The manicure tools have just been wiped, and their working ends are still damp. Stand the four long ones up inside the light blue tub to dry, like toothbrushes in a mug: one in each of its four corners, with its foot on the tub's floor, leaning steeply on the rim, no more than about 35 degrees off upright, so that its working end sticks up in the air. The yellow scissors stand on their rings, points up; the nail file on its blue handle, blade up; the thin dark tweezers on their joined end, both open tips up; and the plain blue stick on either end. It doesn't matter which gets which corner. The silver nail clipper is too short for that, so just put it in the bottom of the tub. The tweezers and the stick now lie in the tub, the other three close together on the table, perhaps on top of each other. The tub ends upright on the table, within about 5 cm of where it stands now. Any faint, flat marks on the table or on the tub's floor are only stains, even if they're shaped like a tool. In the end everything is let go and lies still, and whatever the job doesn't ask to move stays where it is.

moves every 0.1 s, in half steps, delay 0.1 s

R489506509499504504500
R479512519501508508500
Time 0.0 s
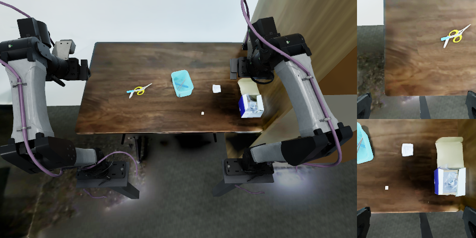C563 R558644370500589545600500501090 L405641366501588548600498502090

R450536540498514516489
R426558557493518523489
R397584573488524529482
R382596585486528532488
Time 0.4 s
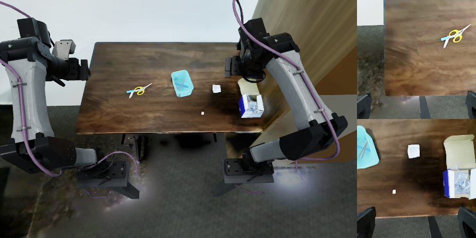C563 R551650375497591542600505495077 L405641366501588548600498502090

R373600588483532534482
R371600588483534534488
R373596586482536532482
R369584587484536532488
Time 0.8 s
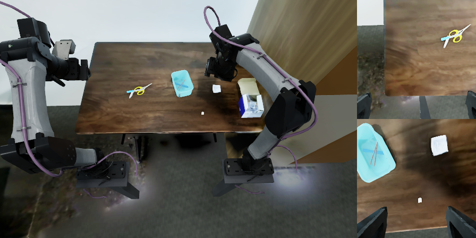C563 R533670387492595530597515481054 L405641366501588548600498502090

R369580589484536530483
R372586584480536528488
R383588573477532521482
R395592563476528515488
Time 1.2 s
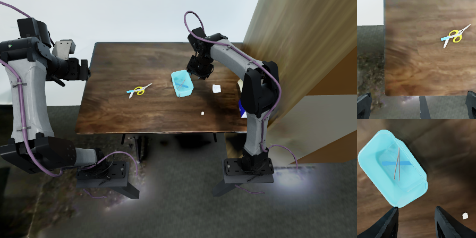C563 R514686401485596523590523463032 L405641366501588548600498502090

R422580542479522509493
R446572523479516503500
R476552501482510500500
R489536494486504496500
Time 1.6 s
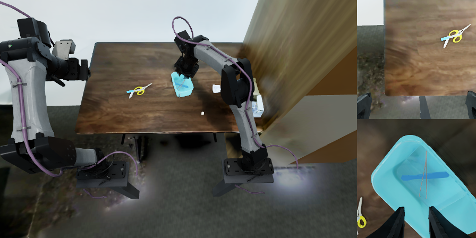C563 R501699411481597517585525453023 L405641366501588548600498502090

R498522488488502496500
R498514488492500497500
R498512488492500497500
R500512488492500497500
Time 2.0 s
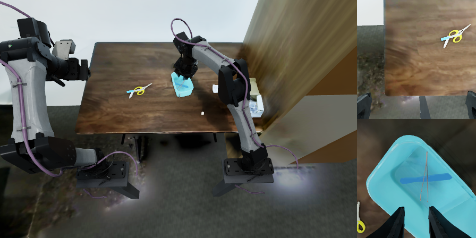C563 R501701411482597515584523451023 L405641366501588548600498502090

R500512488492500497500
R500512488494500497500
R500512488494500497500
R500512488494500497500
R498512488494500497500
R498512488494500497500
R498512488494500497500
R499512490494500497500
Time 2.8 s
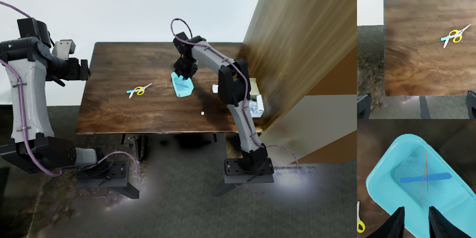C563 R501701411482597515584523451023 L405641366501588548600498502090

R499512490494500497500
R499512490494500497500
R499512490494500497500
R499512490494500497500
R499512490494500497500
R501508494
hold
R500496500
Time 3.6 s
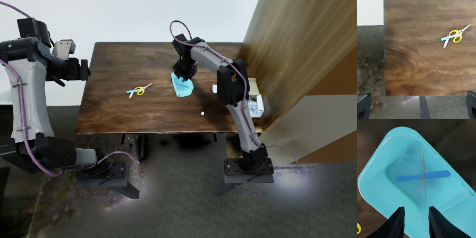C563 R501703410484598513584521450023 L405641366501588548600498502090

R498494502
R500494502
R496504503
R491512505501500504500
R490534503
R488556498497500504500
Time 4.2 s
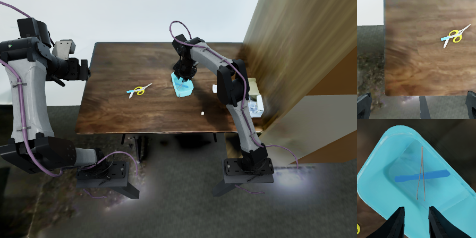C563 R500704409483598512584521450023 L405641366501588548600498502090

R491568495
R491566495496500503500
R492552497
R494538503
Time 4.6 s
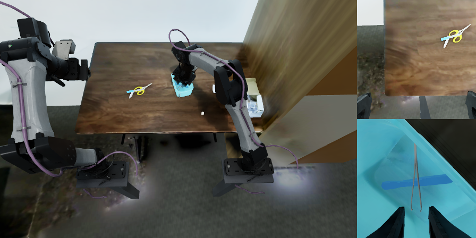C563 R500713408483598509584519449023 L405641366501588548600498502090

R495530505
R497528504
R500526500
R500526498500500500500
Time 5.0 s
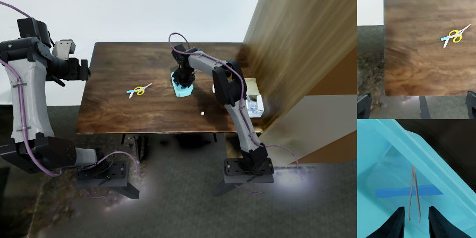C563 R499716408482598510584520449023 L405641366501588548600498502090

R500524498
R503522496
R503522496
R503522496
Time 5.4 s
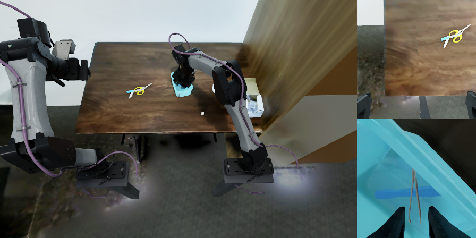C563 R499716408482598510583521449022 L405641366501588548600498502090

R503522496
R503522496
R503522496
R503522496
R503522496
R503522496
R503522494
R503520494
R505522495
R503528494
R505536495
R505536495
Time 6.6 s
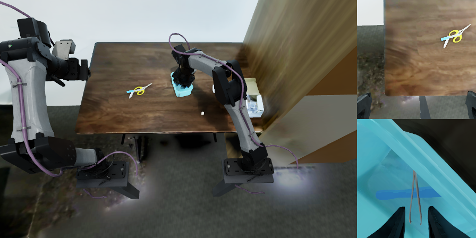C563 R499717409481598511583522449022 L405641366501588548600498502090

R503536492
R505536493
R505536493
R505536493494498497500
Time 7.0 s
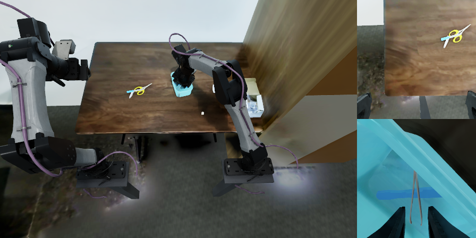C563 R499717409481597512583522449022 L405641366501588548600498502090

R505536493494500497500
R505534493494500497500
R505534493494500497500
R505534493494500497500
R505536493494498497500
R505536493494498497500
R505536493494500497500
R505534493494500497500
R505536493494500497495
R505536493494500497495
R505534491495498495493
R508530489495498495500
R508528489495498495500
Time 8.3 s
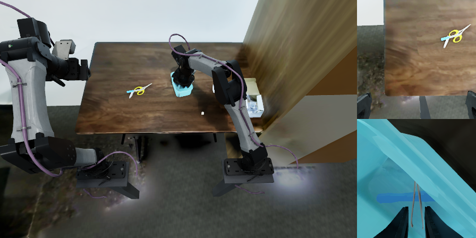C563 R498718409480597512583523449014 L405641366501588548600498502090

R508526487495498495500
R508526487495498495500
R508526487493498495500
R508526487493498495500
R508524487493498495500
R508524487493498495500
R508524487493498495500
R508524487493498495500
R508524487493498495500
R508524489495498495500
R507524491495498495500
R507524491495498495500
R508524489495498495500
R505522491494498497500
R506522489494498497500
R508524489494498497500
R508524489495498495495
R508524489495498495495
R510524489495498495495
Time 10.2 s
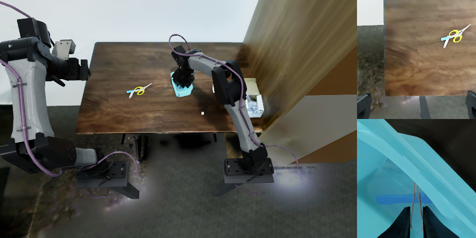C563 R498718409480597512583523449011 L405641366501588548600498502090

R508524489495498495495
R508524487495498495495
R500500500500500500506
hold
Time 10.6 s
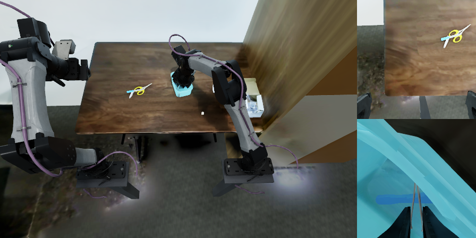C563 R498718409480597512583523449011 L405641366501588548600498502090

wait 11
R500490500
R500480500
R500452500504500503500
R498422502507500505500
R500390502509500507500
R500356502513500508500
R495324507518500513500
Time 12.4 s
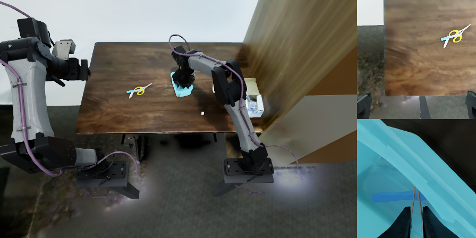C563 R499718408482598510583521448011 L405641366501588548600498502090

R492298515526500518500
R480310497524492517500
R475334478520484515500
R454388435507466511500
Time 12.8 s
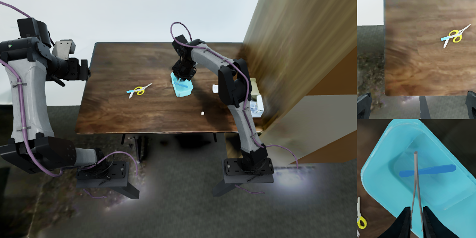C563 R498701408478596515583526450011 L405641366501588548600498502090

R436426403499450508500
R421468370489438505500
R415496351482430502500
R419514354480432499500
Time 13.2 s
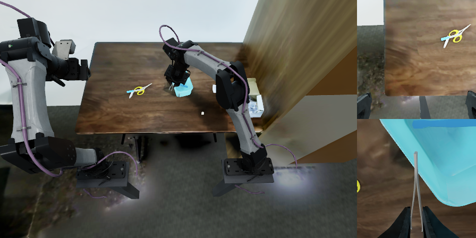C563 R488699393476597503592524469011 L405641366501588548600498502090

R423532365480436499500
R443550400484452500500
R457552430488464502500
R476538469495480505500
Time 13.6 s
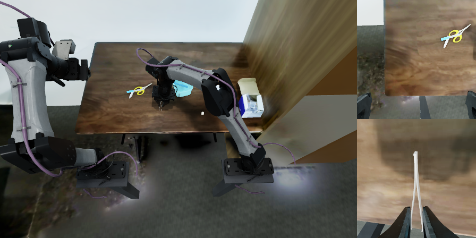C563 R476709371482597484598518497011 L405641366501588548600498502090

R484530496501490508500
R491518509505496509500
R490508511505498509500
R492496511505498509500
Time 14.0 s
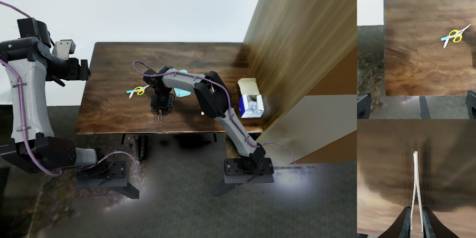C563 R475718367485597480599516502011 L405641366501588548600498502090

R494494511505498509500
R494492511505498509500
R496492514505498507500
R496492512505498505500
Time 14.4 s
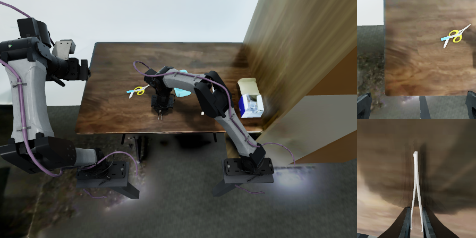C563 R475719367483596479598517501011 L405641366501588548600498502090

R496494514505498505500
R496492514507498505500
R496492514507498505500
R496494514505498505500
R496492512505498505500
R496492514507498505500
R496492514507498505500
R496494514507500505500
R496492514505500505500
R496492512505498505500
R496492514505498505525
R496494514507498505525
R500494514508500503516
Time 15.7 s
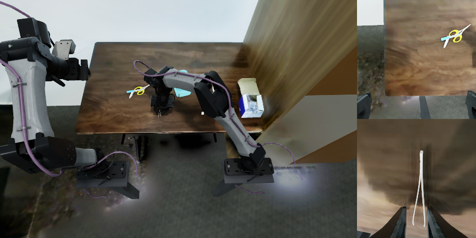C563 R473718367480596479598520502027 L405641366501588548600498502090

R513498512506500497500
R513498512506500497500
R513498512506500497500
R515482512506500497500
R517466512508500499500
R518434515510496499500
R520400517512492502500
